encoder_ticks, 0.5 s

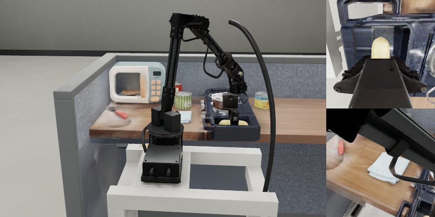R joints -47 10 32 3 49 -142, 187 -201 38, -1 -1 -100, 100 3 -1, 35. Camera -938 -78 473, 94 9 -33, 9 -100 -1
1519,2163,2412,2081,2610,432,35

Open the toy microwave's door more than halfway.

1519,2165,2413,2084,2608,432,40
